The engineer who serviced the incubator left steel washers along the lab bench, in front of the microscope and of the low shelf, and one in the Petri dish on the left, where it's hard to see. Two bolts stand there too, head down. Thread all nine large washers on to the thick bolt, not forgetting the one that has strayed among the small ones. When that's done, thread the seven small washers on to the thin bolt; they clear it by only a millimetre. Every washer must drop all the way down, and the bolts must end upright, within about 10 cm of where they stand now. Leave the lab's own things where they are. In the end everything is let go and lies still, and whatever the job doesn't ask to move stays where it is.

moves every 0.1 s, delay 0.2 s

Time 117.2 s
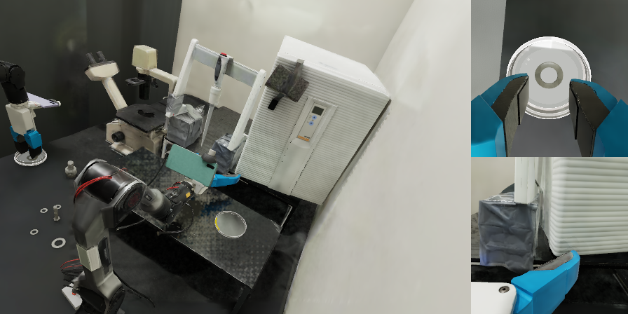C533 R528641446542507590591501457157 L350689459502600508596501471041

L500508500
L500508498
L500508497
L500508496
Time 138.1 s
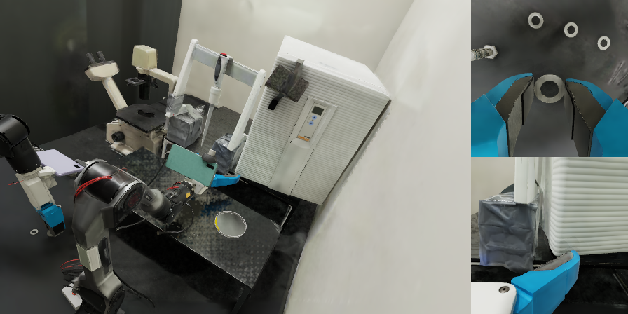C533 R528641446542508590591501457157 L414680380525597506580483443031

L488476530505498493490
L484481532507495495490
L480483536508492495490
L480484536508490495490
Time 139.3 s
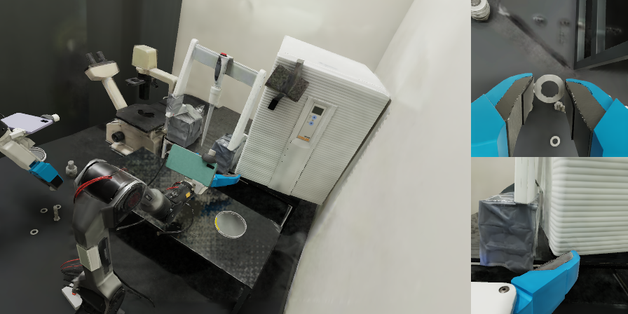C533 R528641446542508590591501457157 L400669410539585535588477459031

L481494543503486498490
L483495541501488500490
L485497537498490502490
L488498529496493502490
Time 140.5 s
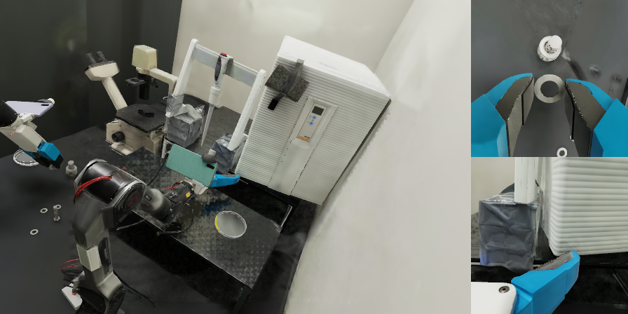C533 R528641446542508590591501457157 L386672434526587543597478487031

L498500508
L498500508
L499498507
L500496505
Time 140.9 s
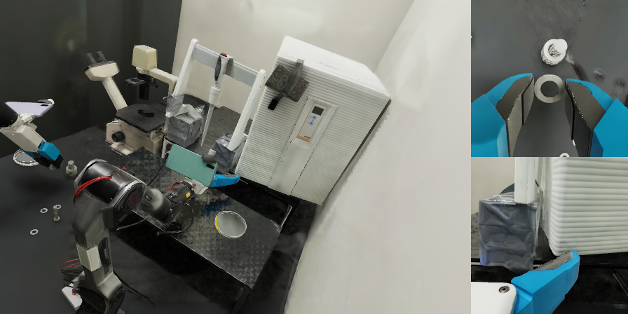C533 R528641446542508590591501457157 L385674436525587542597478488031

L501494504
L501494503
L502494503
L502494503
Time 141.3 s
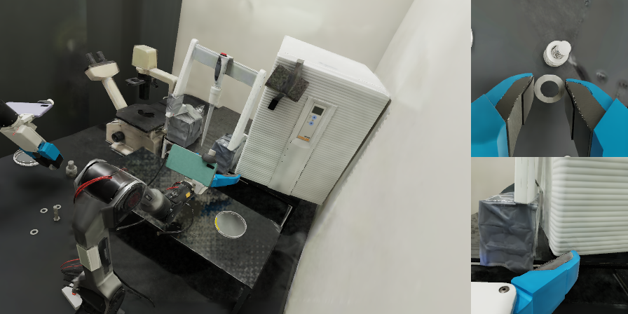C533 R528641446542508590591501457157 L385674437526587542597478488031

L502494502
L502494502
L501495502
L501495502
L500496502
L500497501
hold
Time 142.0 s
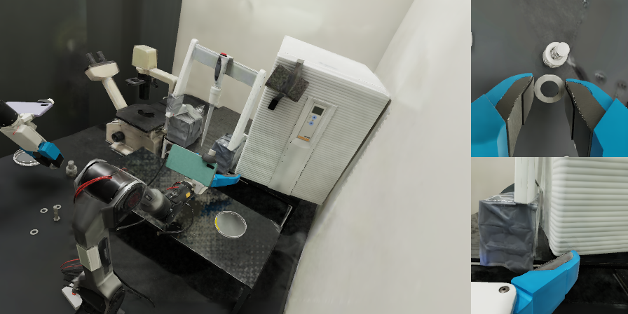C533 R528641446542508590591501457157 L385673437526587543596477487031

hold
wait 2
L504501509
L509502517
L514504523
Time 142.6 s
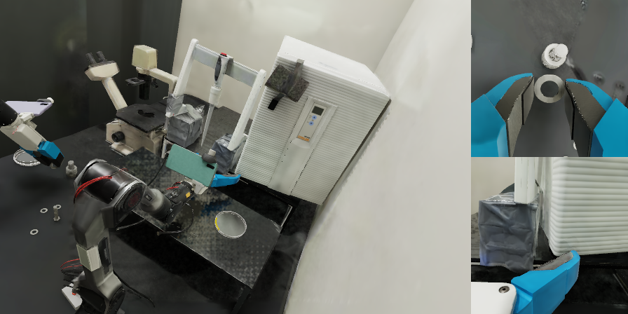C533 R528641446542508590591501457157 L385673438527586543596477487031

L516507522
L512507514
L510508511
L509508509
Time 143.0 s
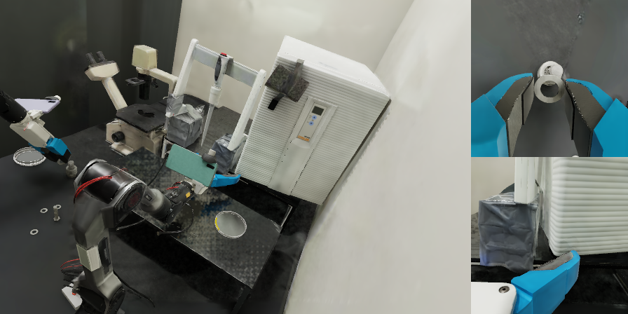C533 R528641446542508590591501457157 L388673444526586544596477487031

L508508508
L507508506
L507508506
L505508503
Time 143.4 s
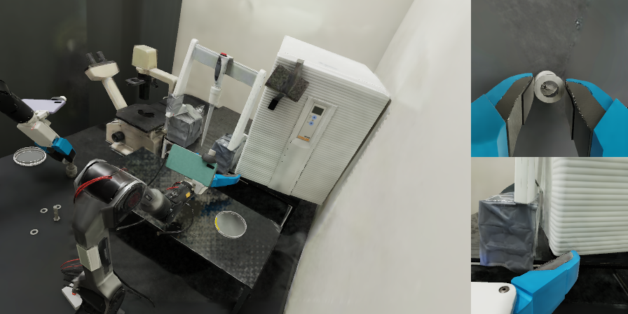C533 R528641446542508590591501457157 L390674447527586544596477487031

L505507502
L504508502
L503510501495499503490
L502510500492499505490
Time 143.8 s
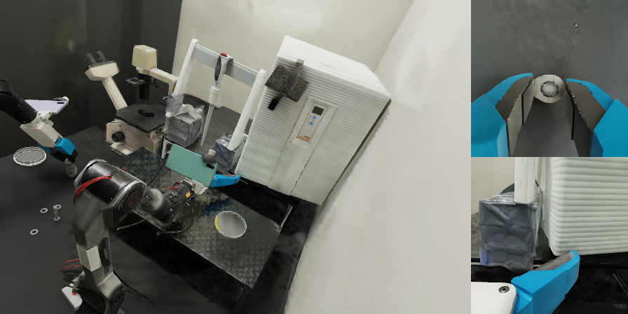C533 R528641446542508590591501457157 L391675449527586544596477487031

L501512498486499510490
L498515495482499513490
L498513494485500510490
L497510493491500506490
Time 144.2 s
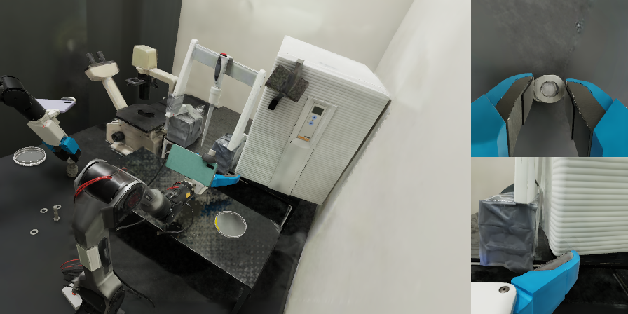C533 R528641446542508590590501457157 L393676451520591536598483490031

L497508493495500503490
L497507494497500502490
L498507495497500502490
L498507495497500502490
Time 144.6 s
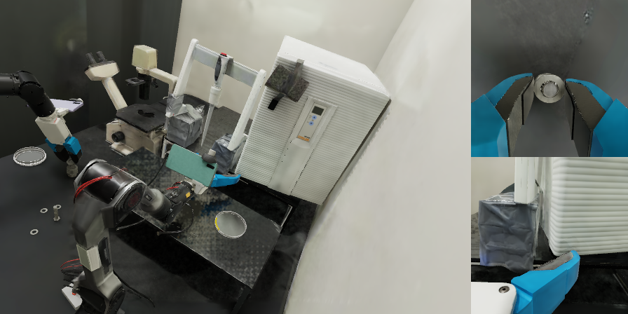C533 R528641446542508590590501457157 L392677450516594531599486491031

L499506496498499502490
L499503497
L500501498
hold
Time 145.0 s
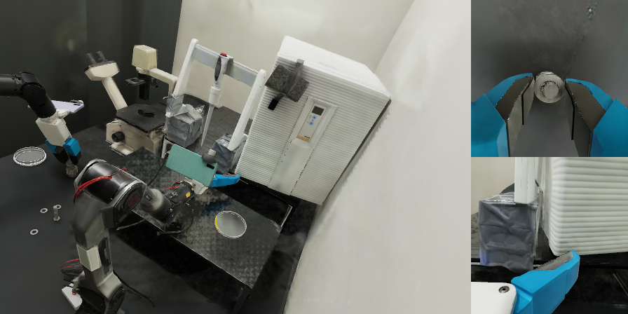C533 R528641446542508590590501457157 L392678449515595529599487492031

hold
hold
hold
hold
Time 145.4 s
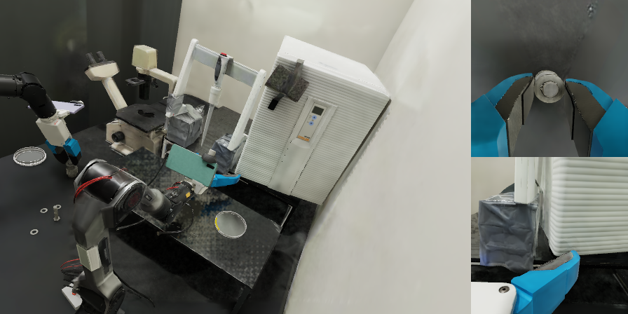C533 R528641446542508590590501457157 L392678449515595529599487492031

hold
R495500496499499501500 L500502500496500503490
R491499493498499502500 L500503500492500505490
R479500489495497504493 L500505500493501504490
R470502487493495505493 L499506499496501502490
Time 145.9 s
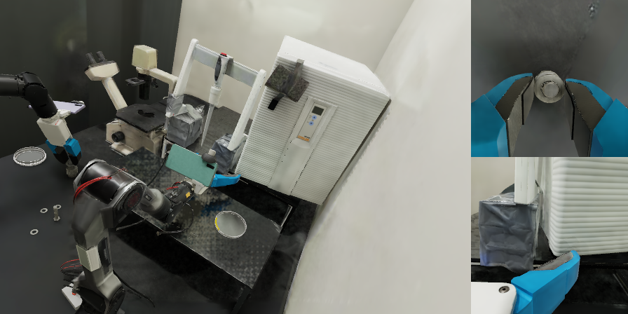C533 R527641446542508590590501457157 L392678450512595527599489492031

R461505489492493506481 L500504499
R455506492491492505484 L500502499
R458507495492492504492
R458507496492491504480 L499502500499500500514
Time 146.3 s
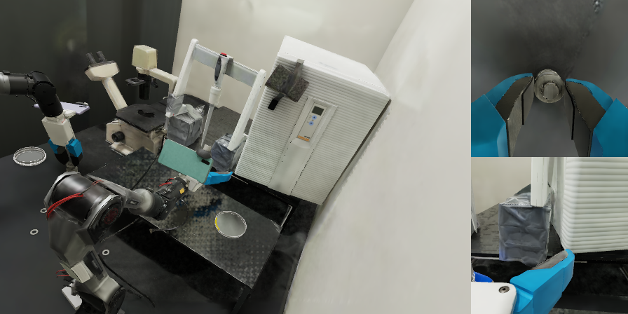C533 R516639443536515592593503463135 L392680450510597523599492492031

R459505497493491504480
R456503498493491504489
R467499500495493503500 L500501499500500499491
R467496501496493502480
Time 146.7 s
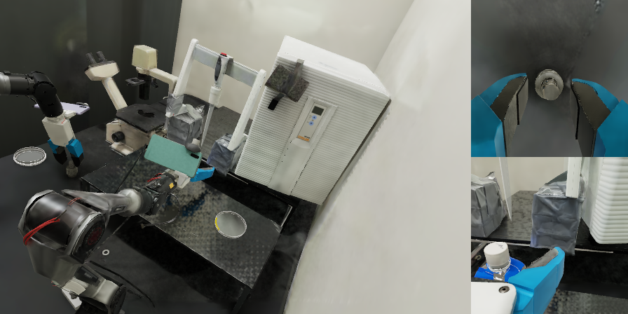C533 R504641442527523593596505471116 L392680450509597523599492492043

R466495500496492502480 L501500499500500500505
R459495500495490502490 L501499500500500500510
R470496500496493502500 L501499500501500500506
R468496499495493501481 L501497500
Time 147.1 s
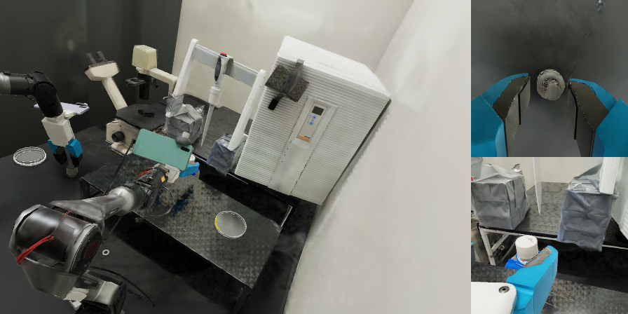C533 R490641442516530594598506481096 L392680450509597522599492492044

R464496498495492501481 L501496500
R457496497494490502491 L501494499
R469496498496493501500 L500495500
R469497496496492501483 L499491499501500499500
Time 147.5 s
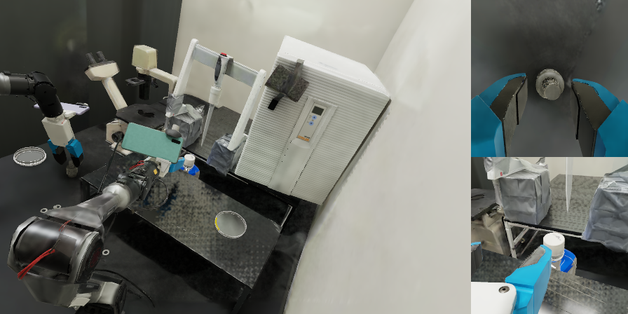C533 R478640442506536593599507491077 L392680449509597522599492492044

R465497495495491501483 L498488499
R458496494494490501491 L497485499502500499500
R469495495496492501500 L497487499
R469497493495493501485 L493485499504499498500
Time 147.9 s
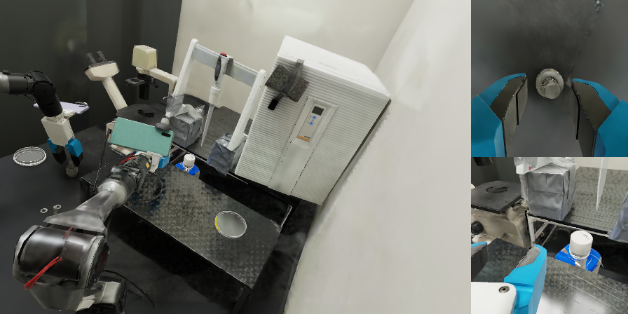C533 R468640441498540592600507499061 L392679449510597523599492492044

R465497491495492501485 L490483498505499498500
R459498489493490501492 L487482498505499498500
R470497492495493500500 L488488499504500499500
R471498490495492500489 L480490499504499500500
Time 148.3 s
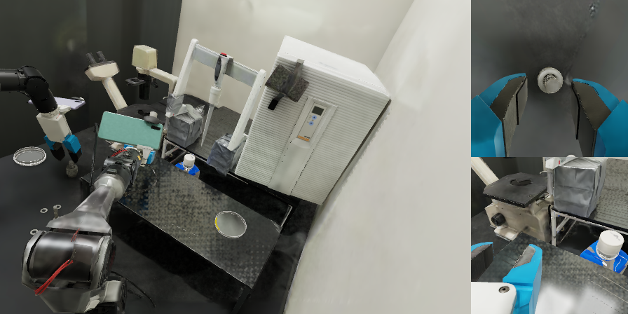C533 R455640438487546588599509510046 L391674449513595527599489492044

R468501488494491499489 L471490499504499501500
R461502486493489499494 L465488501505498502500
R470502489494492499500 L473490501504499502500
R470504488493492499493 L469493501503498503500
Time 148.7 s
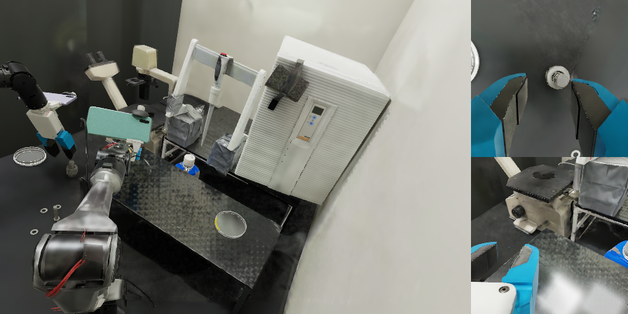C533 R446640435480550584598510518036 L386671448514594531599487492044

R468507485492492499493 L463496500503498504500
R462509482490490498500 L456496500503498505500
R473508486492493498500 L465497499502498504500
R475509485492493497500 L465499500502499505500
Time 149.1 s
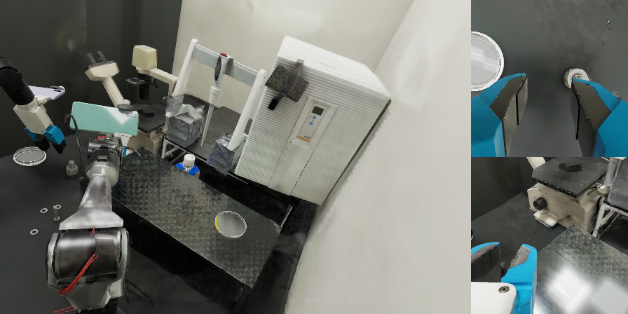C533 R434640431471556578596511527029 L377668449512593535599489494044

R473510482492492497500 L462501501502498505500
R467512478490490496500 L456502501502498505500
R476510483492492497500 L467501501501499504500
R477512481491493496500 L470502501500499503500
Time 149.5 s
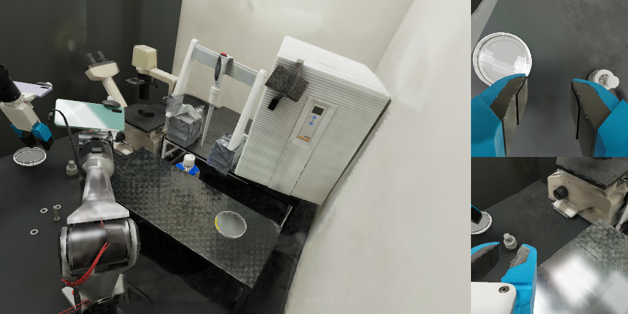C533 R422642425465563569592511537029 L364668449507593537600494497044

R474514478490492495500 L470503501500499503500
R469517474489490495500 L465504500499499504500
R471521472488490493500 L466505501498500504500
R473523471487490492500 L469505502497500503500
